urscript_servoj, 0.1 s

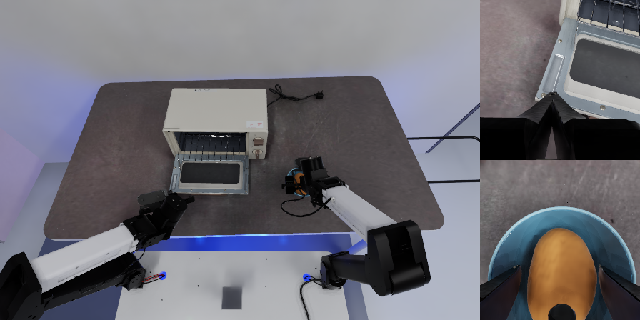R joints 14 74 37 -18 6 9, 308 -249 52, 53 2 -85, 3 -100 0, 70. L joints -46 58 22 -11 -43 -44, 253 209 88, 83 12 -55, 21 -97 10, 0. Camera -108 -38 865, 54 1 -84, 0 -100 -2
servoj([0.2435, 1.2963, 0.6450, -0.3222, 0.1115, 0.1657]) # right
rq_move(52) # right
servoj([-0.7968, 1.0146, 0.3758, -0.1965, -0.7423, -0.7700]) # left
rq_move(255) # left

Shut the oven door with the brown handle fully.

servoj([0.2117, 1.1859, 0.6673, -0.4240, 0.0826, 0.1571]) # right
rq_move(89) # right
servoj([-0.8557, 1.1451, 0.3028, 0.0127, -0.8091, -0.6747]) # left
rq_move(254) # left
